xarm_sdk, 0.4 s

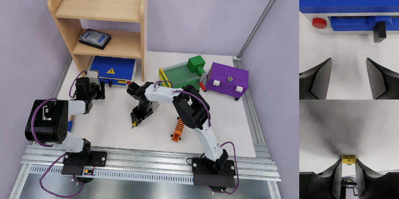R 204 81 12, -16 15 -98, -63 -78 -2, 23. L 367 309 64, 87 -3 -50, -4 -100 -1, 60. Camera -180 0 888, 52 2 -85, 6 -100 2
right.set_servo_cartesian([203.7, 81.5, 11.7, -179.0, 12.3, -38.5])
right.set_gripper_position(228)
left.set_servo_cartesian([366.5, 309.3, 63.8, -179.0, -60.3, -3.3])
left.set_gripper_position(584)

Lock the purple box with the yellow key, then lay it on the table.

right.set_servo_cartesian([211.6, 54.8, 90.5, -177.8, 7.5, -36.1])
right.set_gripper_position(0)
left.set_servo_cartesian([366.6, 309.2, 63.9, -179.2, -60.2, -3.2])
left.set_gripper_position(586)
